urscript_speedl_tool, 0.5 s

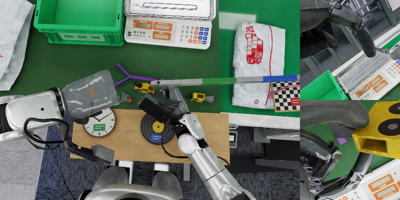R 4 780 197, -77 58 27, 33 0 94, 19, tips 64 141 101, 66 141 131, 26 100 80, 22 99 84, 8 124 87. L -90 568 108, 26 93 27, -87 34 -35, 67, tips 47 -113 134, 25 -157 151, -11 -109 87, -17 -112 85, -26 -133 88. Camera 908, 0 98 20, 100 0 0

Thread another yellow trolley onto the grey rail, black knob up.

speedl(in_tool([0.086, -0.042, -0.017, 0.14, 0.43, -0.11]), a=5) # right
rq_move(255) # right
set_thumb([0.000, 0.000, 0.000]) # right
set_index([0.000, 0.000, 0.000]) # right
set_middle([0.000, 0.000, 0.000]) # right
set_ring([0.000, 0.000, 0.000]) # right
set_little([0.000, 0.000, 0.000]) # right
speedl(in_tool([-0.004, -0.001, -0.016, -0.01, 0.00, -0.01]), a=5) # left
rq_move(87) # left
set_thumb([0.000, 0.000, 0.000]) # left
set_index([0.000, 0.000, 0.000]) # left
set_middle([0.000, 0.000, 0.000]) # left
set_ring([0.000, 0.000, 0.000]) # left
set_little([0.000, 0.000, 0.000]) # left
